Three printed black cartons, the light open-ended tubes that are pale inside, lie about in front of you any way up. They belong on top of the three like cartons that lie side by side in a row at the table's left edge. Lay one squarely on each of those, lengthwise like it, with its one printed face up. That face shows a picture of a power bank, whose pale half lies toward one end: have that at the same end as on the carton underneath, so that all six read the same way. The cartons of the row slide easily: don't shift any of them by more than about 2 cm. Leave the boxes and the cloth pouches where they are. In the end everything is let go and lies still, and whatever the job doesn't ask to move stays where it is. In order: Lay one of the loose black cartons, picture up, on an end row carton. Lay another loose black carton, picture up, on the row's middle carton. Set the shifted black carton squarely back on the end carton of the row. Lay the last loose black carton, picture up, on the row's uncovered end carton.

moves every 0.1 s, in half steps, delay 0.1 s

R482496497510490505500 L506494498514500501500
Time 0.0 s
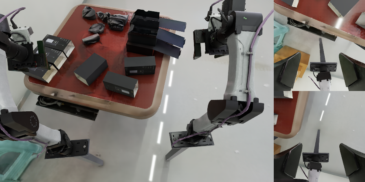C561 R569636364495587549600502507087 L393639352498589546600498509087

R465492495519480509500 L510486497526500504500
R449486492529472514500 L515476493541500505500
R437470491539466515500 L518456495551500506500
R429462496543462517500 L518452501557500506500
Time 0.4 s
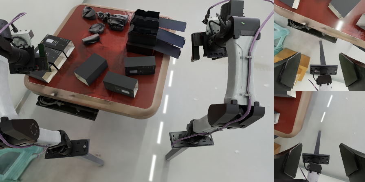C561 R566639363489585551599505513087 L393640351496585553600499510087

R428462500544460519500 L519454509556502504500
R428466504544458519500 L521458514554504502500
R428468502544458519500 L523454516554504502500
R426464500544458519500 L523452516556504502500
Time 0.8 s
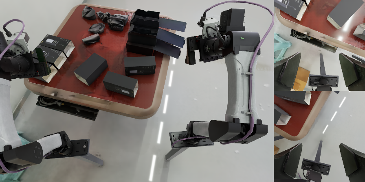C561 R558637361474574562595508530087 L395637348492570571599501510087

R426460500546458520500 L525448514558504503500
R426458500546458520500 L523446512558504503500
R426458498546458520500 L523442512560504503500
R442458501537466515500 L515448513546504502500
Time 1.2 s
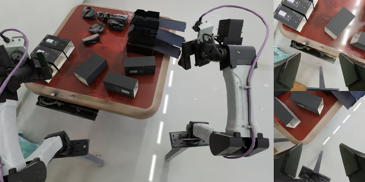C561 R549636360458561567588510546087 L398635348492553585600501509087

R446458500535468513500 L511454515532502501500
R450460498535470513500 L507460515522502500500
R449468494533470511500 L507470511516502499500
R459466491527476510500 L503478508512502499500
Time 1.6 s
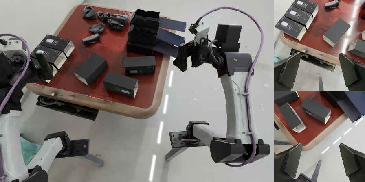C561 R543634360447550568581508557087 L399631349492541591600501509087

R463462493527478510500 L503482508510502499500
R465466495525480508500 L504486506508502499500
R465472491523480508500 L504490504506502500500
R465470491523480508500 L504494500
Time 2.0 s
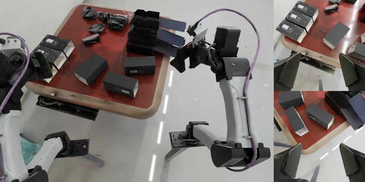C561 R539633360441543568577506563087 L399629350492538592600501509087

R467470489523480510500 L504496498
R469470488523480508500 L504496498
R473472490519484507500 L504498498
R479472490517486507500
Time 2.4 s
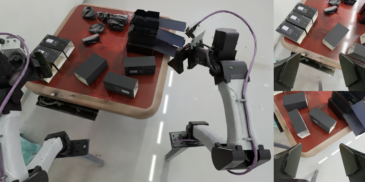C561 R536632360436538567573504568087 L400628350492537593600500509087

R483476491512490505500
R485480489510490505500
R487480489510492503500
R487480489510492503500
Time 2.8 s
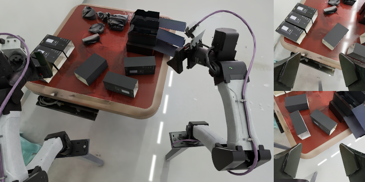C561 R535631360434536566572504569087 L400628350492537593600500508087

R489484491508494503500
R492490495506494502500
R496496498
hold
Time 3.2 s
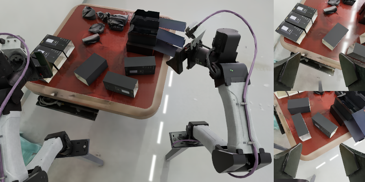C561 R534628359432532566570501571087 L400628350493537593600500508087

hold
hold
hold
L505524510498506500460
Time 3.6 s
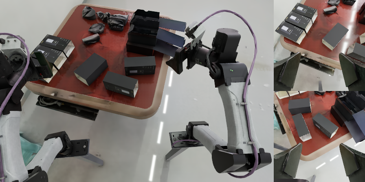C561 R534628359431532565569501572087 L400628350493537593600500508087

L512546519498514498460
L519568535498524498470
L522572544500530500492
L522562548504532504500
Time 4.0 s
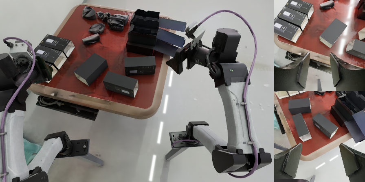C561 R534628359431532565569501572087 L402638352499541591600497502043

L520558553506534504500
L520560553508534505500
L518560551508534505500
L520566547508536505500
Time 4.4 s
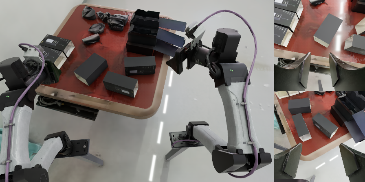C561 R534628359431532565569501572087 L406650358513542590599496488041

L518562545510536505500
L517562541512534505500
L519566537512534505500
L521568532512534505500
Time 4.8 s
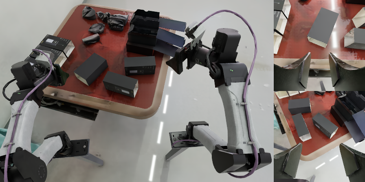C561 R534628359431532565569501572087 L409663363526542587596495473041

L518568529512534505500
L518570523512534505500
L518572519512534505500
L519570515514534505500
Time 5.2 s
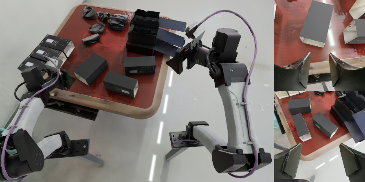C561 R534628359431532565569501572087 L412677366539542582591495460041

L519566511514532505500
L517558507514528505500
L514548505514524505500
L512540503512520505500
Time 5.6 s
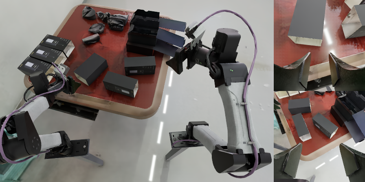C561 R534628359431532565569501572087 L415689367549540577586496448041

L508528503510516505500
L506526502508514503500
L504526500506510504500
L504530498502510502500
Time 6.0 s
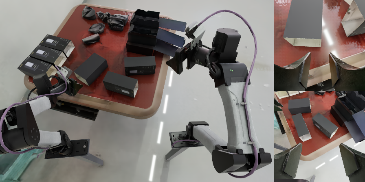C561 R534628359431532565569501572087 L416693368552538576583499444041

L504528496502508502500
L504526498502508500500
L504528496502506500500
L504528496500506500500
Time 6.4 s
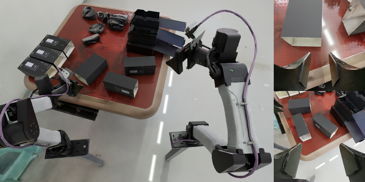C561 R534628359431532565569501572087 L416696368553538576582500443041

L504522494500506500500
L504514494500506500500
L504514494500506500500
L503514492498506500500
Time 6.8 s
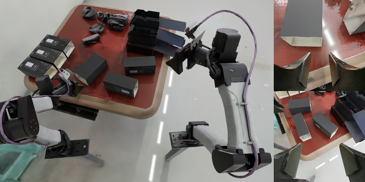C561 R534628359431532565569501572087 L416698368553537576582501442041

L503516490498506500500
L503516490498506500500
L503516490
L502510494
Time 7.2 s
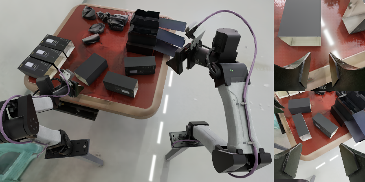C561 R534628359431532565569501572087 L417699368554538575581501441041

hold
hold
hold
hold
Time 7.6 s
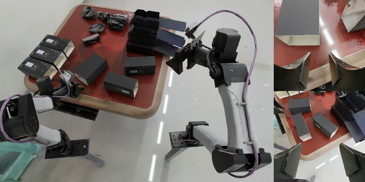C561 R534628359431532565569501572087 L417699367555538574580501440041

hold
L505520510
L512540519
L518544529
L523530536
L513504535506494502500
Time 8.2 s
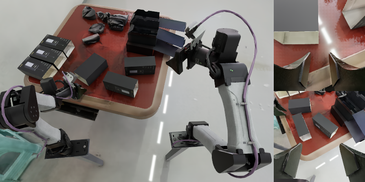C561 R534628359431532565569501572087 L419707368557539572579499438041

L509492541508492503500
L505486544506490502500
L507490542504492502500
L503492542504492502500
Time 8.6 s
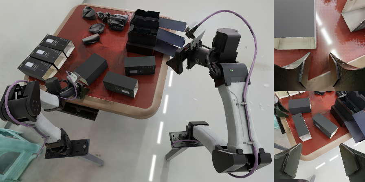C561 R534628359431532565569501572087 L422709371558539572578500438041

L501494540504492502500
L503498536504492502500
L503498534504492502500
L503496536504492502500
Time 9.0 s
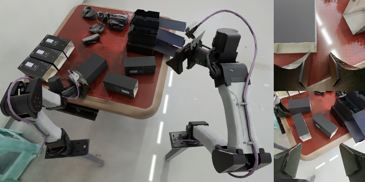C561 R534628359431532565569501572087 L423710373557539572578500438041

L503492538504492502500
L499488536504492502500
L498488530504492500500
L496488526504492500500
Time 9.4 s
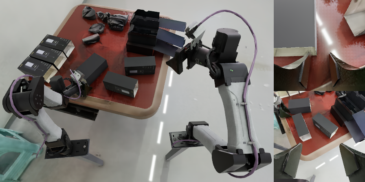C561 R534628359432532565569501572087 L424711375557538572578500438041

L496490524502492500500
L496490522502492502500
L496490522502492502500
L497490518502494500500
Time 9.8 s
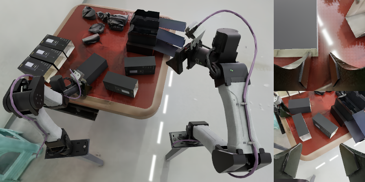C561 R534628359432532565569501572087 L424711376556538573579501439041

L497494512
L498496506
hold
hold
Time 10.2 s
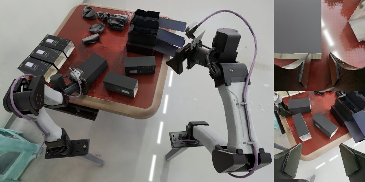C561 R534628359432532565569501572087 L423710378554538575581501441041

hold
L502500500500502500460
L500500500500502500460
L502500500500502500481
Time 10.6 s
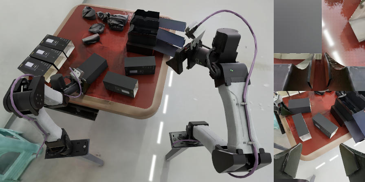C561 R534628359432532565569501572087 L423709378554537575581501441011

hold
hold
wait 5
L502482498
L502462498
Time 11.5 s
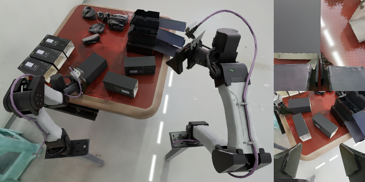C561 R534628359432532565569501572087 L423709378554538575581501441001

L504448500495498490500
L508440501490494479500
L512444503483490467500
L516452499475488458500
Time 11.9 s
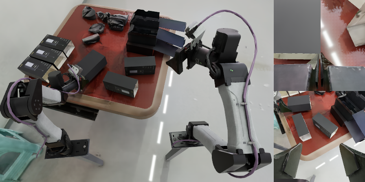C561 R534628359432532565569501572087 L424703379555536575582497442001

L518452499472488454500
L520446500474488452500
L520442502476488452500
L520440502476486450499
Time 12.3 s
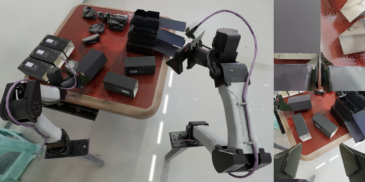C561 R534628359432532565569501572087 L427699380557535574582474449002

L518436503476486450500
L518434505476486450499
L517432509478486450500
L517430509478484450500
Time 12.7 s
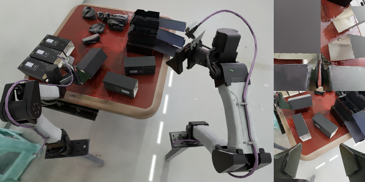C561 R534628359432532565569501572087 L429693382559531575577450460002

L515430511480484449499
L513424515482484451500
L514416521486482451499
L514410525490482451499
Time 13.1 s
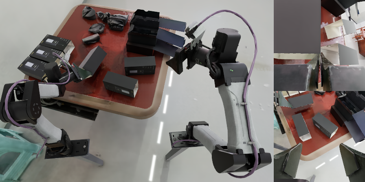C561 R534628359432532565569501572087 L431688383559528575565429475002

L516404529495482456499
L517400535499482460499
L508414529504484474499
L500432522507486483500
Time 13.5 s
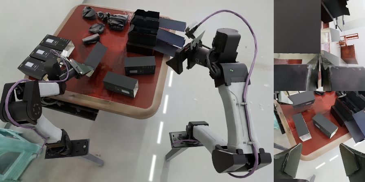C561 R534628359432532565569501572087 L435680386561523576550415485002

L493448513509488491499
L493456511510490497500
L493456511512492499499
L493458511514494499500
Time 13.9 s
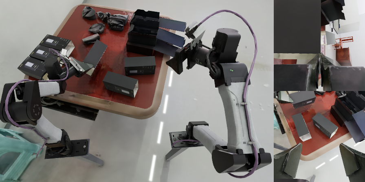C561 R534628359432532565569501572087 L435678387559521578546412489002

L495464508512494499499
L496476506508496499499
L496488504
L498496502
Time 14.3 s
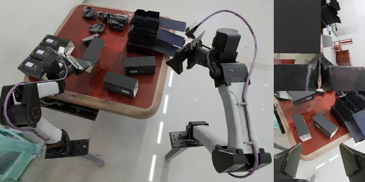C561 R534628359432532565569501572087 L434673388557517580546412486002

hold
hold
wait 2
L498502506497504492499
L495500512495508484500
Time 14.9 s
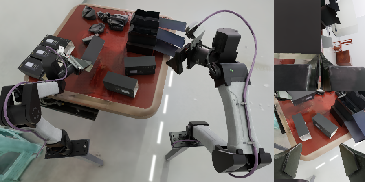C561 R534628359432532565569501572087 L434672389557516580546412485002

L489504519490514473499
L485518519483520463499
L479530512477526458500
L478530502476530456500
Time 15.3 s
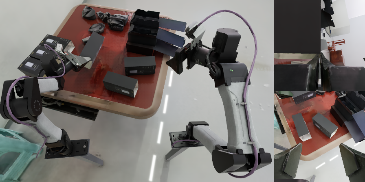C561 R534628359432532565569501572087 L432671393561511579535407486002

L479528492477532458499
L483528485479532464499
L486528481482530469499
L492524481484524479500
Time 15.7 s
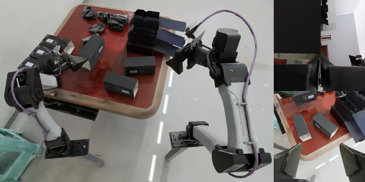C561 R534628359432532565569501572087 L427674395570504571515402491002

L492526481485522483499
L492530481485518487499
L489538483483516487499
L487544483481516487499
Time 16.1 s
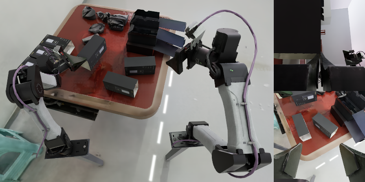C561 R534628359432532565569501572087 L426673395576500566508401492002

L485544485481516487499
L487540485483514489499
L493536485483510491499
L497532486485508493499
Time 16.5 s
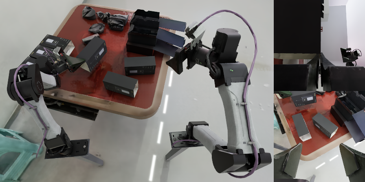C561 R534628359432532565569501572087 L424675394578499562503400495002

L497532488488506495499
L497534490488506495499
L497536490486504495499
L497532492488504497499
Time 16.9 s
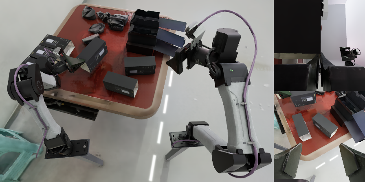C561 R534628359432532565569501572087 L424676393580499561502400496002

L498518494492502497499
L500512494494502498499
L500510496
L500506498
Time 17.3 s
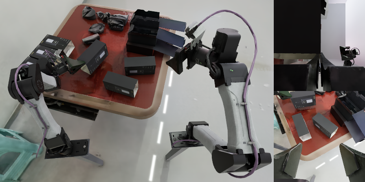C561 R534628359432532565569501572087 L424678393580500559501400499002

L500506498
L500506500
L500504500
hold
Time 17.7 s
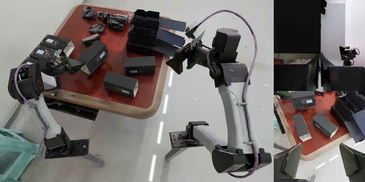C561 R534628359432532565569501572087 L424679392581500559500400500002

hold
hold
hold
hold
